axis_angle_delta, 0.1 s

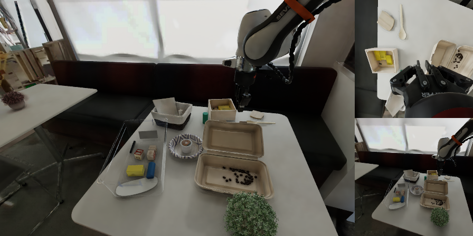R 528 -218 152, 0 -1 -100, -60 80 -1, 23. Camera 335 399 518, 56 -62 -56, -77 -63 -7

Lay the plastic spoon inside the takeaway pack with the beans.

position: -2.8 -2.5 -0.1; rotation: 0.27 -0.13 0.95 0.7; gripper: 2.4
